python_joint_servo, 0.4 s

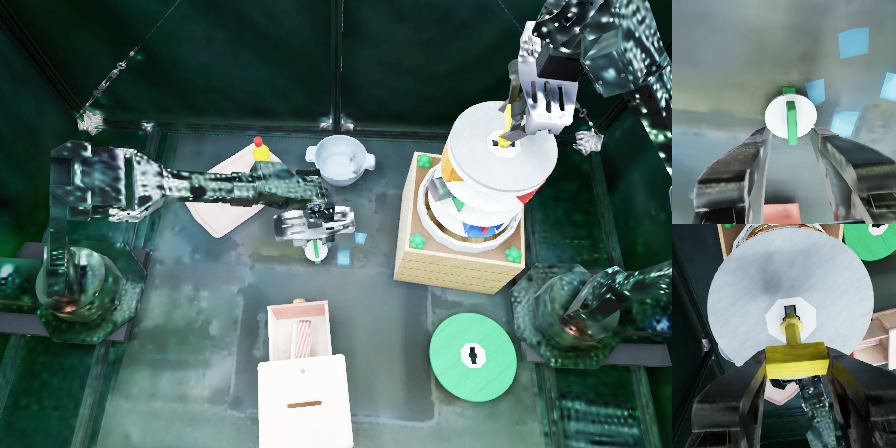R joints -39 -7 -28 2 126 147, 157 -249 422, -1 -1 -100, -100 6 1, 42. L joints 16 29 -2 0 63 -87, 116 28 48, 0 2 -100, 19 -98 -2, 31. Camera -232 -27 927, 41 2 -91, 5 -100 1
right.servo_j([-0.683, -0.131, -0.493, 0.028, 2.192, 2.567])
right.gripper.move(0.042)
left.servo_j([0.280, 0.500, -0.029, 0.002, 1.100, -1.515])
left.gripper.move(0.031)

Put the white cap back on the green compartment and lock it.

right.gripper.move(0.000)
left.servo_j([0.278, 0.519, -0.010, 0.006, 1.060, -1.509])
left.gripper.move(0.030)
